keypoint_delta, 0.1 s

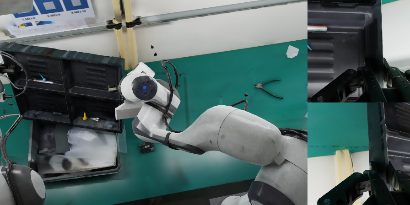R -124 932 503, -28 84 46, -95 -20 -22, 19. L -574 910 587, 6 78 62, -99 -2 12, 21. Camera 1260, 0 90 43, 100 0 0

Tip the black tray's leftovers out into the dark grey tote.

R496496473483487513519496520 L496497474524488511483487516
